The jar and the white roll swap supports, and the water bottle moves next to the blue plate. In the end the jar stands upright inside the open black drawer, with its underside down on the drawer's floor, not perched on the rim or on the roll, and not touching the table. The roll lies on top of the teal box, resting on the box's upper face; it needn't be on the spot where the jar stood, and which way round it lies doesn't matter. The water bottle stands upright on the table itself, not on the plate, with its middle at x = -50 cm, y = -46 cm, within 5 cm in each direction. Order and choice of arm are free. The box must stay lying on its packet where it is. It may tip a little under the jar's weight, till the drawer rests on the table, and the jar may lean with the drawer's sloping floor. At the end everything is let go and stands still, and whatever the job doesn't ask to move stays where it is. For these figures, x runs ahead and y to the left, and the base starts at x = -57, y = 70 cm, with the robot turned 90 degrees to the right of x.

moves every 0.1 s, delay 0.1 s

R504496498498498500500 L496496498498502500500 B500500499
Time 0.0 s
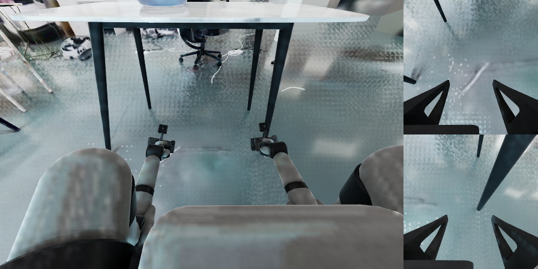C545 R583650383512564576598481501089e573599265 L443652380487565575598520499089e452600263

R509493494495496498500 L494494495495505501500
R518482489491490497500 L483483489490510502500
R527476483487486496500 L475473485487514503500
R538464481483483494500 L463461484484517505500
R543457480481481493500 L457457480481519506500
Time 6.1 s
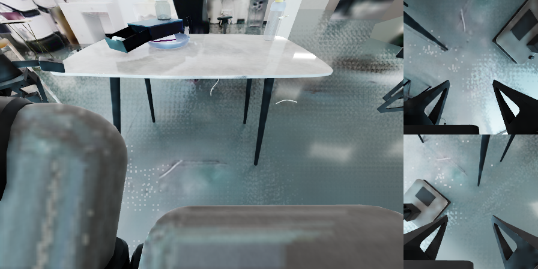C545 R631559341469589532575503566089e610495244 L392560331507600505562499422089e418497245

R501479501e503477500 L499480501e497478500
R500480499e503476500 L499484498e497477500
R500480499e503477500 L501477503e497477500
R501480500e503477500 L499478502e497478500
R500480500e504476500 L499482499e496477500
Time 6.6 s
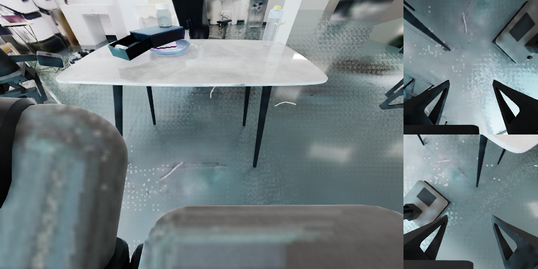C546 R632558339470589533576502565089e610495241 L393559332507600506562500421089e418498244

R500479501e503476500 L502479503e497477501
R500480501e504477500 L499479501e497477500
R500480500e504475500 L499482499e496477500
R500480500e503476500 L501478503e496477500
R501476501e502476500 L501475504e498477500
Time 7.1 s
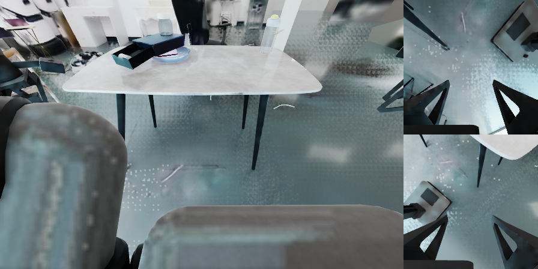C546 R630557338469589532576503565089e610494242 L392559330507600505562499421089e417496243

R501479500e502477500 L499479501e498478500
R500481499e503476500 L499484498e497477500
R500480500e503477500 L501478503e497477501
R501480501e503477500 L499479501e497478500
R500480500e504476500 L500482499e496477500
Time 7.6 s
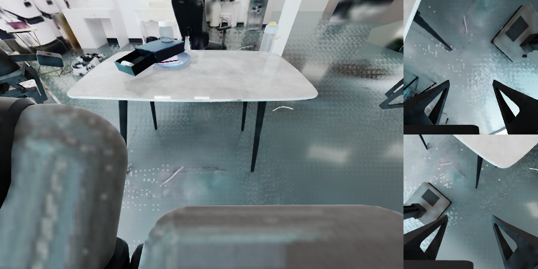C545 R631555338470589533576502565089e609493240 L392556331507600506561500421089e417495243

R500479500e503476500 L502478503e497477501
R501480500e503477500 L500479501e497477500
R500481499e504475500 L499482499e496476500
R500480500e503476500 L501479503e496477501
R500476502e502476500 L501476504e498477500
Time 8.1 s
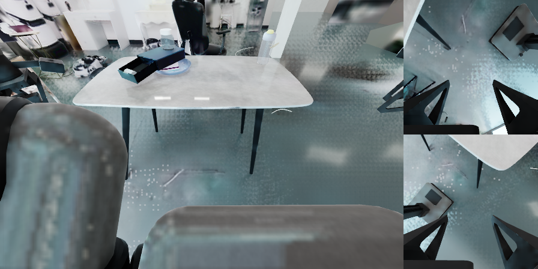C546 R630560339469589532576503565089e609496242 L391561330508600505562499421089e417499243

R501479501e503477500 L499479501e497478500
R500481499e503476500 L499484498e496478500
R500480500e503477500 L501477503e497477500
R500479501e503477500 L499478502e497477500
R500480500e504476500 L499482499e496476500
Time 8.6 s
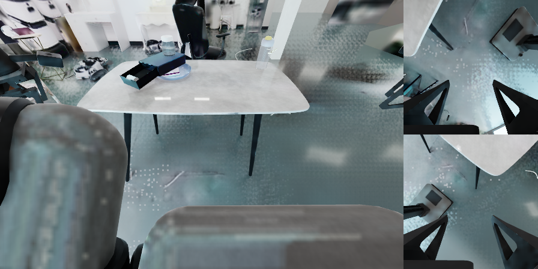C547 R631562339470589533576502565089e610499242 L392563331507600506562500421089e418502244

R500479500e503476500 L501479502e497477501
R500480500e503477500 L500479502e497477500
R500480499e504475500 L499482499e496477500
R500480500e503476500 L500479502e496477500
R500483502e502482500 L501482504e498483500
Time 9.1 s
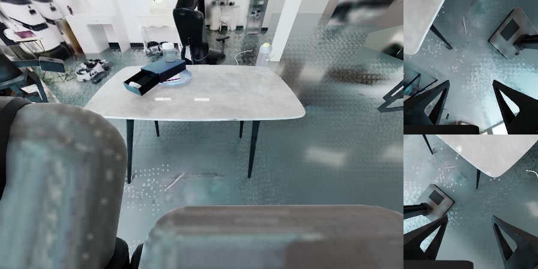C546 R634556339469589533576503565089e613493243 L396557333507600505561499421089e421496246

R501493500e503490500 L499492502e497491500
R500502499e504495500 L499504498e496496500
R500505499e505497501 L501505499e495497501
R499503499e505497500 L501503500e495497500
R499502499e505496500 L500502499e495497500
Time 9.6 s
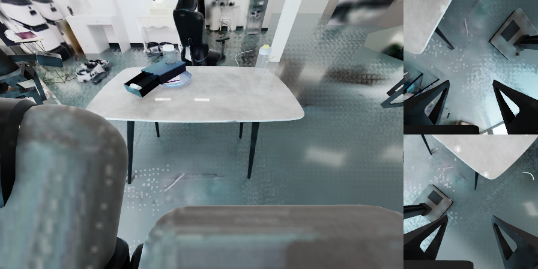C546 R632555338471589534576500565089e610493241 L393556331507600506562501421089e419496243

Re505496500 Le495497500
Re505496500 Le495497500
Re505496500 Le496497500
Re504496500 Le496497500
B505500500
B510500500
B515501500
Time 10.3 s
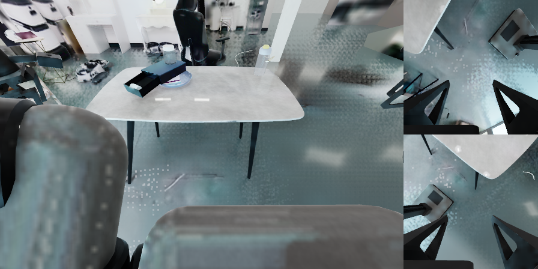C546 R632555338471589534576501565089e610493241 L393557331507600506562500421089e419496243

B518501499
B519502500
B519502500
B519502500
B519502500
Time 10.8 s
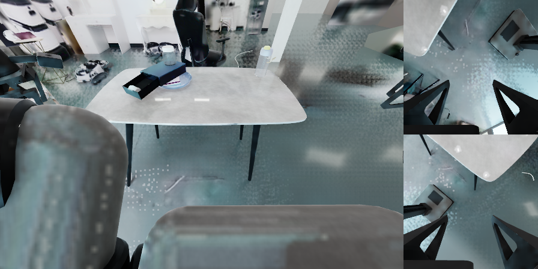C545 R631555340470589533576501565089e609493242 L392557331507600506562500422089e418495244

B519502500
B519502500
B519502500
B519502500
B519502500
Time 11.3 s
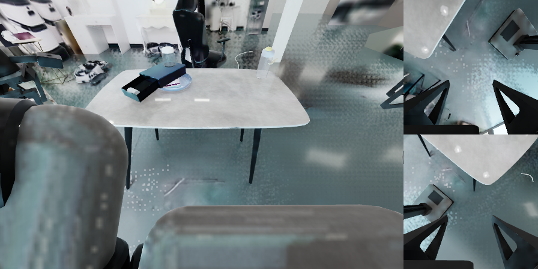C545 R631557339471589534576501565089e608495242 L392559332507600506561500421089e417498245

B519502500
B519502500
B519503500
B519503500
B519503500
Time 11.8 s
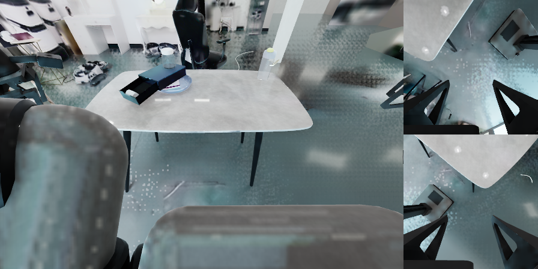C545 R635557341470589533576501565089e613495244 L396559333507600506562500422089e422497246

B519502500
B519502500
B519502500
B519502500
B519502500
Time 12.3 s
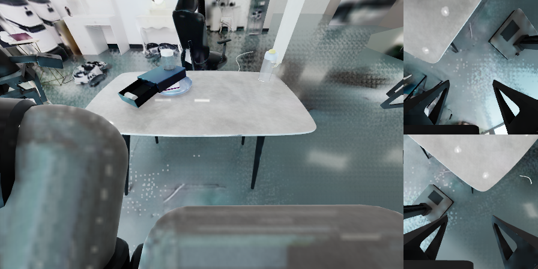C546 R632556341470589533575501566089e611494243 L393558329507600506563500423089e420496242

B519502500
B519502500
B519502500
B519502500
B519502500
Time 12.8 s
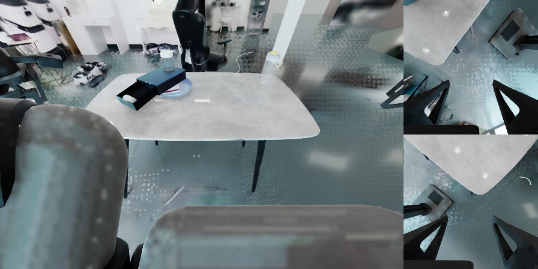C546 R631555339470589533576501565089e609493241 L392557330507600506562500422089e418496243

B519502500
B519503500
B519503500
B519503500
B519502500
